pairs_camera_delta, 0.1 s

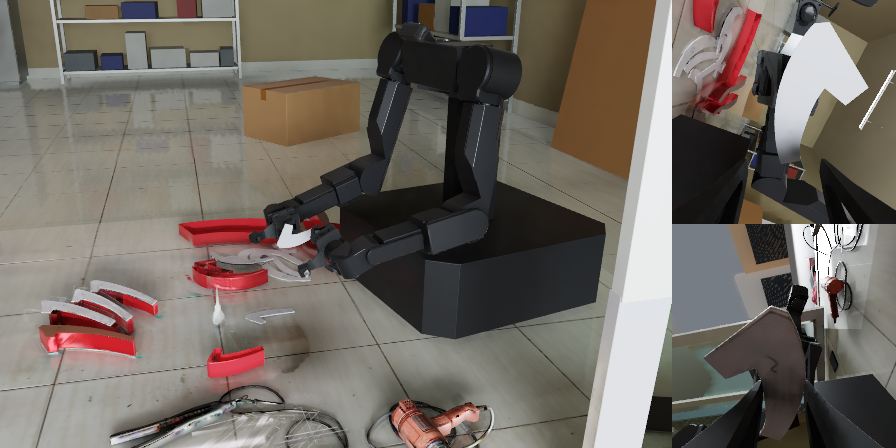R -101 35 1777, 43 31 -85, 17 89 41, 32. L -43 39 1745, -43 -31 85, -37 -79 -48, 56. Base. Camera 892, 0 -94 -34

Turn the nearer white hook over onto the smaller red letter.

R: position x=-1 y=-1 z=+0 rotation rx=-0.4 ry=+0.3 rz=-0.2 grip=-32 | L: position x=-4 y=-8 z=+12 rotation rx=+1.3 ry=+0.5 rz=+0.7 grip=-1
